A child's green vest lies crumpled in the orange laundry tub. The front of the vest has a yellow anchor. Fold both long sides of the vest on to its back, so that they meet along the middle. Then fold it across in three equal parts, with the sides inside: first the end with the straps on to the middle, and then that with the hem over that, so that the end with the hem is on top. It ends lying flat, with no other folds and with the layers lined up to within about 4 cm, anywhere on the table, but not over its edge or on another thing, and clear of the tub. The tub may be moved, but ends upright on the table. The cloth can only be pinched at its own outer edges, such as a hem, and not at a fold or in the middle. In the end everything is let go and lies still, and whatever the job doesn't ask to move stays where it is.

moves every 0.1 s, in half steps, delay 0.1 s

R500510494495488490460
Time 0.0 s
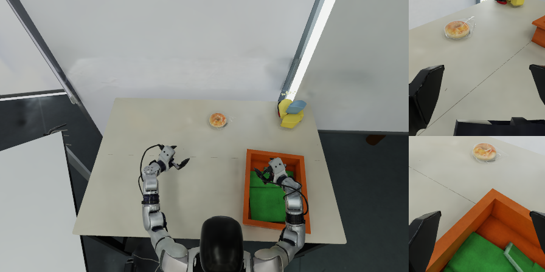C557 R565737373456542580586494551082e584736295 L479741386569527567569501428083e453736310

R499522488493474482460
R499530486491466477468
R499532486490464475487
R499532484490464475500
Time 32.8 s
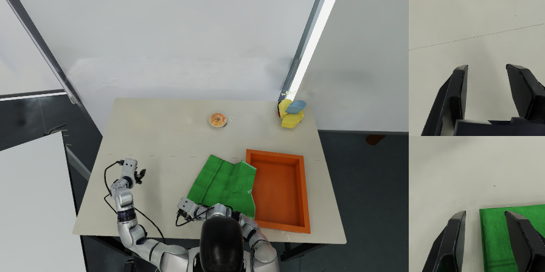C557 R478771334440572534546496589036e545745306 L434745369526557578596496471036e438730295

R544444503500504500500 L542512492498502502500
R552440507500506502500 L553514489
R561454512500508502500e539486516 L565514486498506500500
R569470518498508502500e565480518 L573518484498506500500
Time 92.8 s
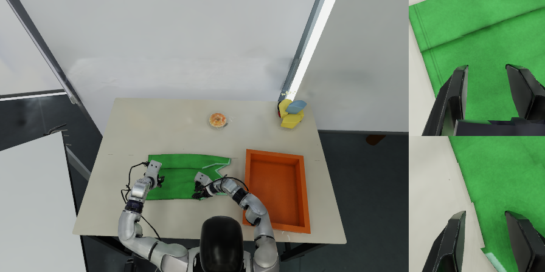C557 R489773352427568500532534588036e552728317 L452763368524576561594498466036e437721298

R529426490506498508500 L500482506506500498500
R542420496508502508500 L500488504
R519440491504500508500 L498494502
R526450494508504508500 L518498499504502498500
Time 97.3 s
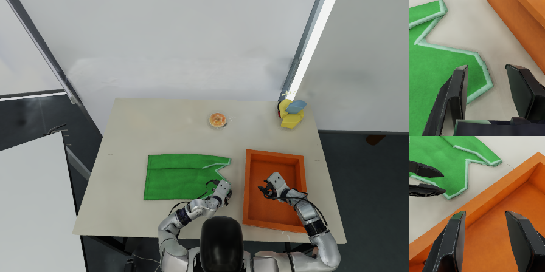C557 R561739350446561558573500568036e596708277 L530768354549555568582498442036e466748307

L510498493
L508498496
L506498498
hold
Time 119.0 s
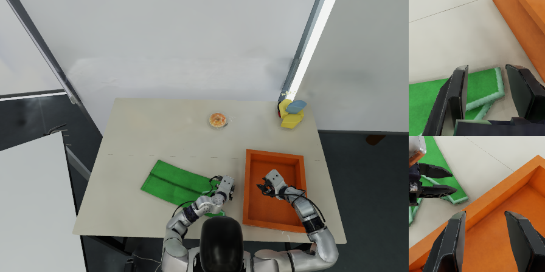C557 R560739353446561558573500568036e596710280 L533768360542554573587499451036e474749308

L506502494
L504500496
hold
hold
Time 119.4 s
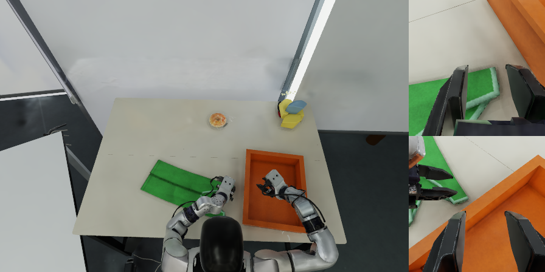C557 R560739353446561558573500568036e596710280 L534768359543554572586498450036e474749308

hold
L510518501500496500500
L518532503498492502500
L518538505498488502500
L508528506500490502500
L504524506500492502500
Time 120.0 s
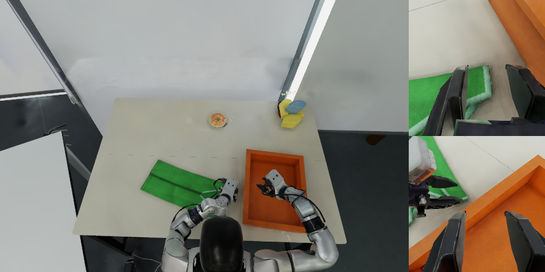C557 R560739353446561558573500568036e596710280 L537773359540555573588498453036e478750307

L504522506
L506522504500496500500
L504518504
L502516502
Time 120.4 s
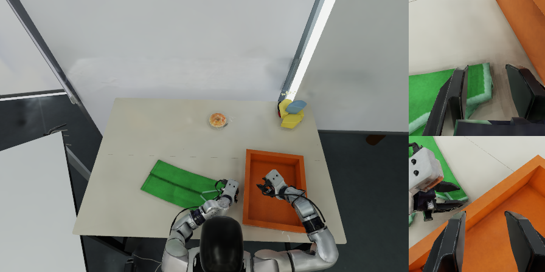C557 R560739353446561558573500568036e596710280 L538776360538555574589499455036e479751306

L500516502
L500516500
L500514500
L502508500500498500464
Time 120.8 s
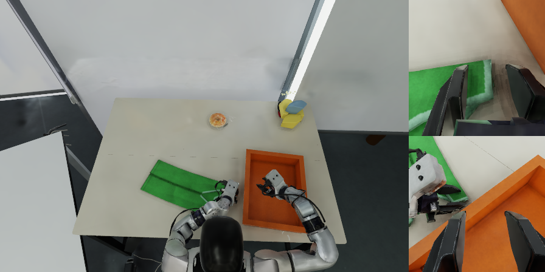C557 R560739353446561558573500568036e596710280 L538779360538555575590499456036e480751305

L502504500500498500464
L502502500500500500479
L498502500500500502488
L500502500500500502488
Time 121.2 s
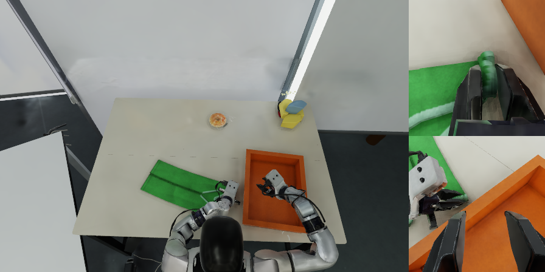C557 R560739353446561558573500568036e596710280 L538779360538555575590498456013e480752305

L498502500500500502488
hold
hold
hold
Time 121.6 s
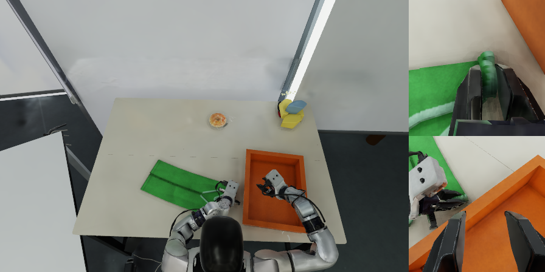C557 R560739353446561558573500568036e596710280 L538780360538555575590499456013e480752305

hold
hold
L490468503500498500490
L480434507
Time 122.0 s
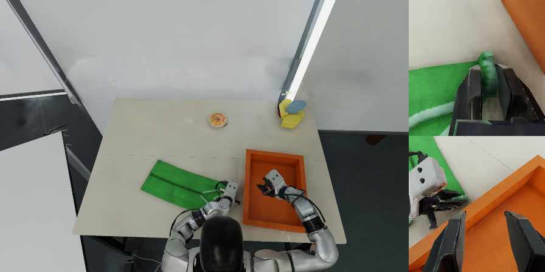C557 R560739353446561558573500568036e596710280 L538779360537555575590500456013e480751306

L474396508500498496490
L472382508502498494490
L460384508499498488490
L449388513499496484490
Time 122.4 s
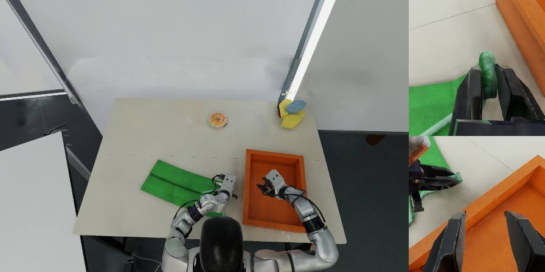C557 R560739353446561558573500568036e596710280 L533763362535554576591500458013e478747310

L439390518497496480490
L437392518497496478490
L433420518494498474490
L433446518492498470490
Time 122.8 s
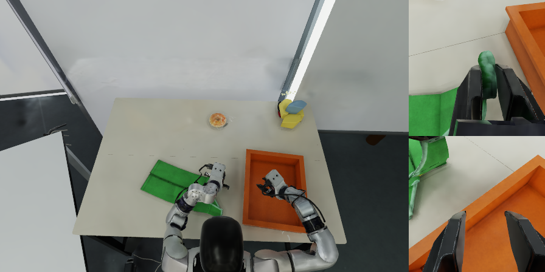C557 R560739353446561558573500568036e596710280 L522745366537551577592491462013e473742314

L441462518492498470490e468496494
L445480517492498468490e471506488
L443494517492498468490
L443498519494498472490
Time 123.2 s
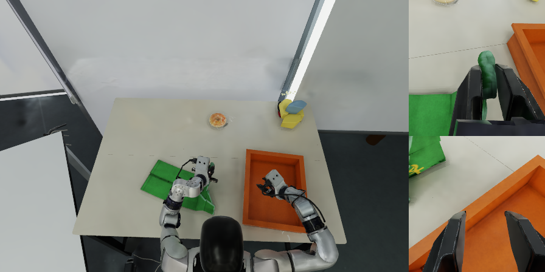C557 R560739353446561558573500568036e596710280 L511740369544548576590475464013e466741313

L463496514497498480490
L471502512497498482490
L477508509497498484490
L473510510497496486490
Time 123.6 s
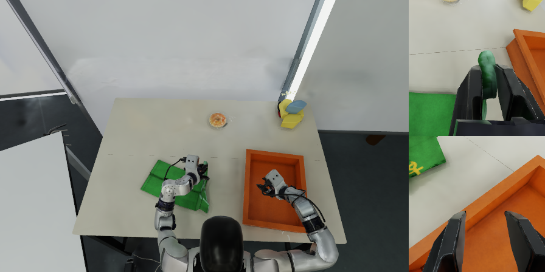C557 R560739353446561558573500568036e596710280 L504741371549545575586463466013e462742311

L479506509497496486490
L480504507497496488490
L482502507497498488490
L482502507499498490490
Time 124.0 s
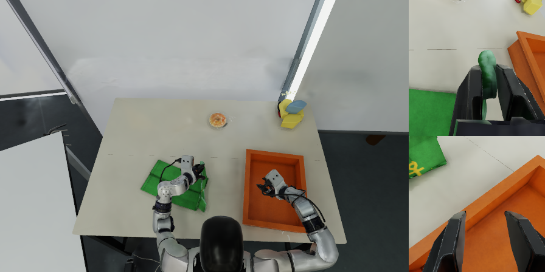C557 R560739353446561558573500568036e596710280 L501743372551544574584457468013e460743309

L482504507499498490490
L486502507500496492490
L490498505500498494490
L494494504
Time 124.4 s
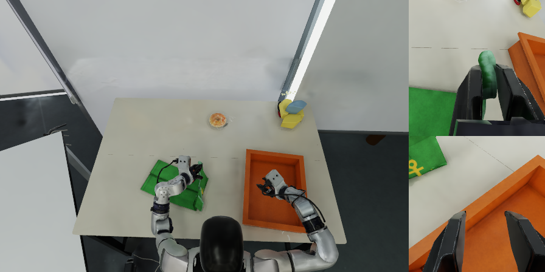C557 R560739353446561558573500568036e596710280 L499744373552542574583453469013e459744307

L496496502
L494496502
L496494502
L496494502
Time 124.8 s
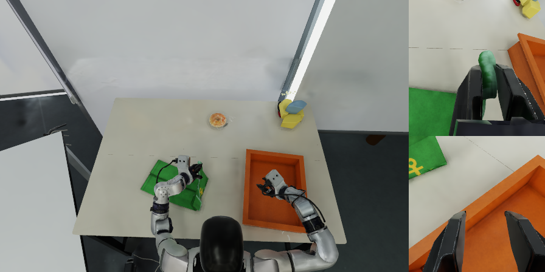C557 R560739353446561558573500568036e596710280 L499744373552542574582452469013e459744307

L498496500
hold
hold
hold
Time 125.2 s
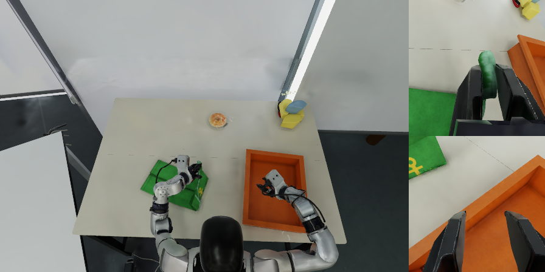C557 R560739353446561558573500568036e596710280 L498744373552542574582452469013e458744307

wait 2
L480520507495498488490
L459540514492496474490
L455540517493494476490
L453540519495494480490
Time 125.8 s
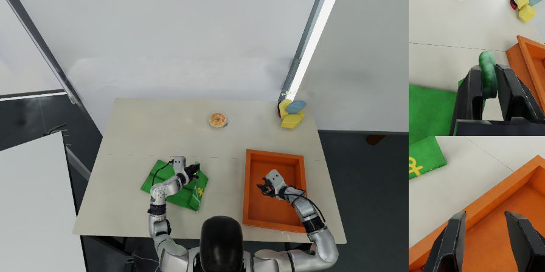C557 R560739353446561558573500568036e596710280 L495747374556539573577443471013e457745305

L451542519495496480490
L439554522493494480490
L439556522493494482490
L439560522493494484490
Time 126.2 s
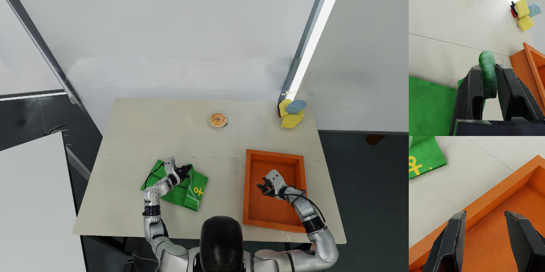C557 R560739353446561558573500568036e596710280 L486754377559534574570433475013e453745302

L453550515493496490490
L470532508
L486514505
L486508505500500502525
